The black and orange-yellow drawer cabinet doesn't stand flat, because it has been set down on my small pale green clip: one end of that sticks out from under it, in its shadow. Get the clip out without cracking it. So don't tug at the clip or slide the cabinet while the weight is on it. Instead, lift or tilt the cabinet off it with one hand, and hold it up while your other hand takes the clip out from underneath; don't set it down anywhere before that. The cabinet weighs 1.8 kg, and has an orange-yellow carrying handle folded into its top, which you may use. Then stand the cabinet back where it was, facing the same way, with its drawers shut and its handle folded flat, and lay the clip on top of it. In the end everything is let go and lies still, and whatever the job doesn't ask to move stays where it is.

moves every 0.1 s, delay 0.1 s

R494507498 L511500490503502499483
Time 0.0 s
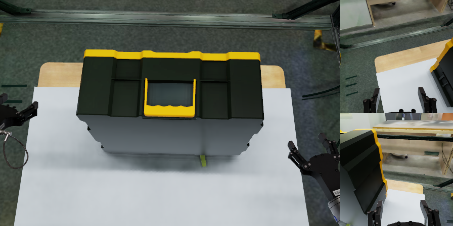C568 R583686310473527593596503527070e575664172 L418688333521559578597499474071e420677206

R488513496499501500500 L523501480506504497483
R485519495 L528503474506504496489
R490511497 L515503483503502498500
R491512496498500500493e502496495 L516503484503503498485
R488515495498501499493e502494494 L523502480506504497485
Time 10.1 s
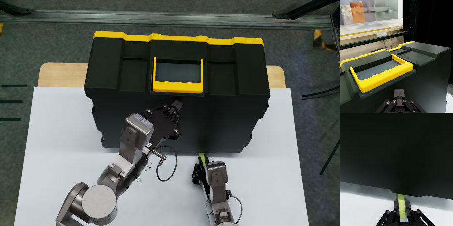C568 R531741312485547587599500517011e571675188 L511669325559511580581500441000e434680203

R500498479
R499497476
R499498484
R499496487
R499493487
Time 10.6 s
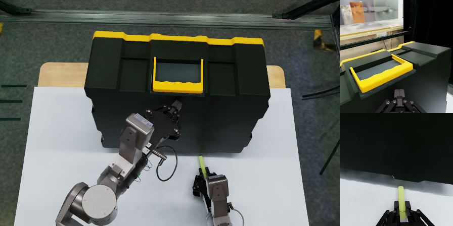C568 R531741304485547587599500517011e573672182 L511669325559511580581500441000e434680203

R498494486
R499497492
R500489495
R500480495
R500485496
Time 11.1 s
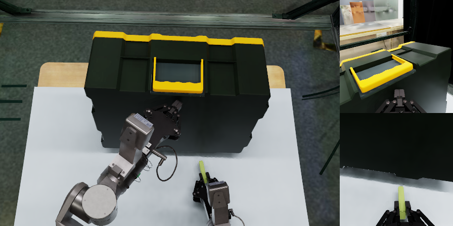C568 R530737299485547587599500517011e574669179 L511669325559511580581500441000e434680203

R500495498
hold
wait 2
R508486498500495500500 L499502494
R515474495500490500500 L499504488
R515480498501493499500 L501504489
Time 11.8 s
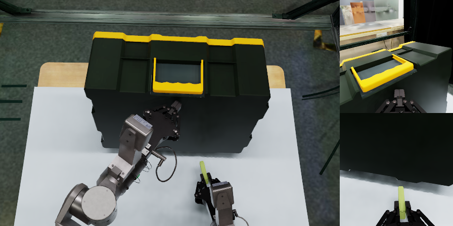C568 R532731298480547586598501522011e578666176 L511670324559511580581500441000e433680202

R514481497501492499500 L502503490
R515474495500489500500 L501503489
R519472496500489499500 L501504489
R518472495500489499500 L501503489
R519470495500488499500 L501503488
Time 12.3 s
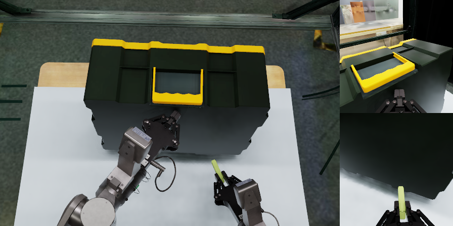C568 R539719296465547581592501539011e594657175 L511672320558511580581500441000e431679197

R518472496501488499500 L502503489
R517472496501489499500 L502503490
R517469496500488499500 L502502491
R516469497501488499500 L502502491
R514469499501489499500e516478502 L502501492
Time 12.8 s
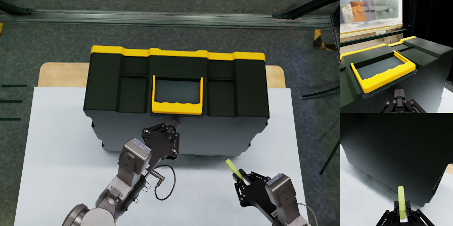C568 R547704294449547572582501558011e609644177 L510674316558511580581500441000e430677193

R512467500500489499500e513481502 L502501493
R512467502501490499500 L502500494
R510467503501490499500 L502499490500500499505
R507466504500490499500 L502500485500501499505
R506466505501491499500 L503500483500501500505
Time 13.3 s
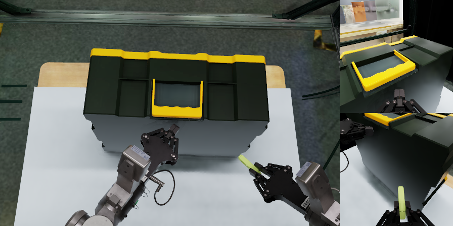C568 R552688294436547561569501572011e616635179 L510674313558511581581500442000e429676190

R503465507501492500500 L503500479500501500532
R501464508501492500500 L504499473500501499532
R500465509502492499500 L504501472499501499521
R500466512501494499500 L504501472499502499540
R499465515501494500500 L504500471499501499538
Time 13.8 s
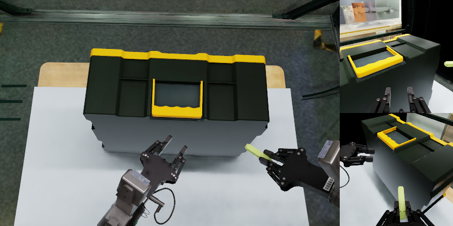C568 R553673296428547551559501581011e621632184 L510674304557510581582501442031e426672183

R500477511502496499500 L504500481499501500526
R501492505 L504500491499502499508
L502499497
L502499498
L503499497
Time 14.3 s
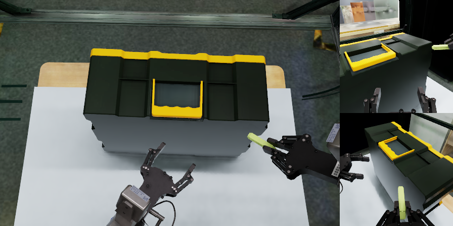C568 R553664300426547548554500584011e624631190 L510674297558510581581500441069e423669179

L503499497
L503500498
L503499498
L502499498
L502499498
L503499498
L503499497
L503499497
L503499498
L503499498
L503499498
L503499498
L503499497
L502500498
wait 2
R500494503 L501499494
R500494503 L501499494
R500496501 L501500496
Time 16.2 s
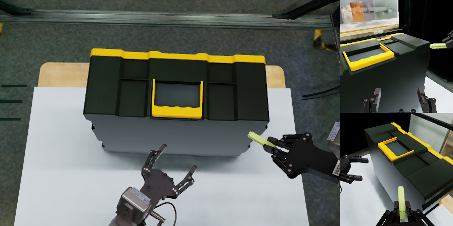C568 R553663300426547548554500584011e624631190 L511674296559510580581500441069e423668178

hold
hold
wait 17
R498489509500499501500
R496478517
R498479528501503499500
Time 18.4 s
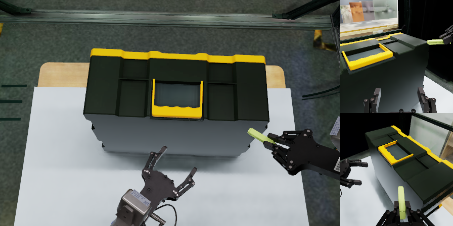C568 R552660302425546547554501584011e625631193 L511674295559510580581500441069e423668178

R500484534501508499500
R499492520500505499500
R497502516500505499500
R496508521500507499500
R495509519500506499500
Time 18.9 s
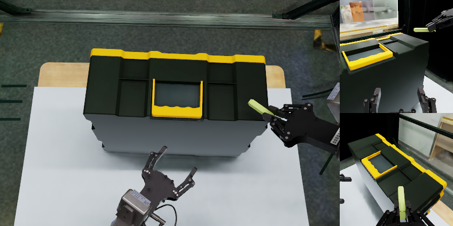C568 R551655315431547556563501578011e629626203 L511674295559510580581500441069e423668178

R496508515500505499500
R498509509
R499510505
R500509504
R500508503
